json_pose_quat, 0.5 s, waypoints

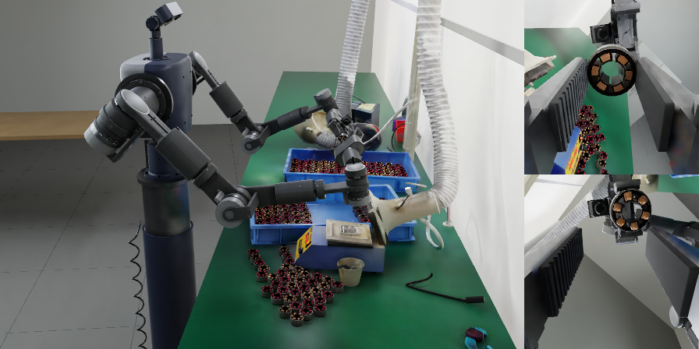R 602 -40 369, -5 100 -2, -75 -5 -66, 44. L 598 26 346, 8 -100 -1, -74 -6 67, 33. Camera 522 -1776 869, -10 93 -34, 99 10 0
{"right": {"position": [0.602, -0.040, 0.369], "rotation": [0.631, -0.656, 0.278, 0.307], "gripper": 0.044}, "left": {"position": [0.598, 0.026, 0.346], "rotation": [0.632, 0.661, -0.262, 0.309], "gripper": 0.033}}

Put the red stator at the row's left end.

{"right": {"gripper": 0.046}, "left": {"position": [0.606, 0.058, 0.140], "rotation": [0.354, 0.836, -0.391, 0.150], "gripper": 0.026}}
